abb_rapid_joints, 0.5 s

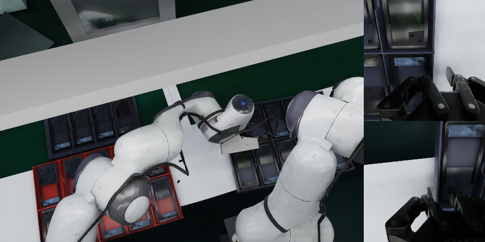R joints -20 30 -41 -128 37 146 -84, 246 -779 36, 1 0 -100, 10 99 0, 37. L joints -36 55 -32 -80 33 124 -71, 371 -311 35, 0 2 -100, 10 99 2, 38. Camera 53 -33 1213, 35 -11 -93, -29 -96 0
T_ROB_R: MoveAbsJ [-20.0,30.0,-40.5,-128.0,37.2,146.0,-83.9], vmax, fine, tool0;
T_ROB_R: g_MoveTo 37.3;
T_ROB_L: MoveAbsJ [-35.7,54.5,-32.1,-80.0,32.8,123.8,-70.9], vmax, fine, tool0;
T_ROB_L: g_MoveTo 37.7;

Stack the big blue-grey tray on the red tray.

T_ROB_R: MoveAbsJ [-21.5,32.5,-38.8,-126.8,38.5,147.0,-84.7], vmax, fine, tool0;
T_ROB_R: g_MoveTo 37.8;
T_ROB_L: MoveAbsJ [-36.3,56.7,-31.4,-78.9,33.1,126.1,-71.5], vmax, fine, tool0;
T_ROB_L: g_MoveTo 38.0;
